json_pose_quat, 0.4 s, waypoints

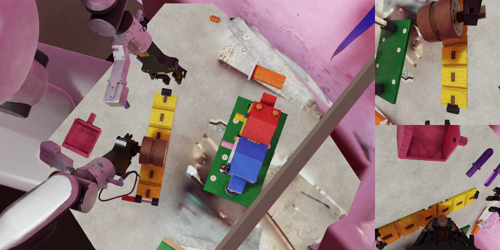R 289 -72 69, 20 51 -84, -10 86 50, 15. L 324 113 51, 54 -18 -82, -84 -16 -52, 26. Camera 459 -202 1343, -5 17 -98, 96 29 0
{"right": {"position": [0.289, -0.072, 0.069], "rotation": [0.110, -0.021, 0.958, 0.265], "gripper": 0.015}, "left": {"position": [0.324, 0.113, 0.051], "rotation": [0.119, -0.711, 0.637, -0.273], "gripper": 0.026}}

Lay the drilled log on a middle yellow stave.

{"right": {"position": [0.287, -0.073, 0.055], "rotation": [0.108, -0.020, 0.958, 0.266], "gripper": 0.000}, "left": {"position": [0.325, 0.112, 0.051], "rotation": [0.117, -0.711, 0.637, -0.273]}}
